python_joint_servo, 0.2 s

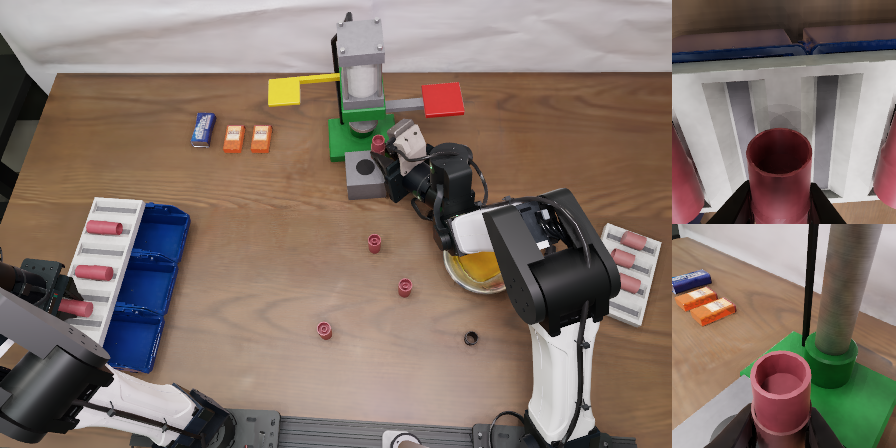R joints 21 125 59 51 -22 -6, 488 2 100, 71 66 -25, 68 -73 1, 25. L joints 58 100 78 -73 6 -25, 168 491 131, 5 -12 -99, 99 -9 6, 24. Camera -6 -4 856, 41 10 -90, 6 -100 -8
right.servo_j([0.367, 2.184, 1.022, 0.883, -0.376, -0.104])
right.gripper.move(0.025)
left.servo_j([1.004, 1.738, 1.355, -1.271, 0.100, -0.443])
left.gripper.move(0.024)

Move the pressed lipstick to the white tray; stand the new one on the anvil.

right.gripper.move(0.019)
left.servo_j([1.015, 1.732, 1.361, -1.272, 0.092, -0.450])
left.gripper.move(0.018)
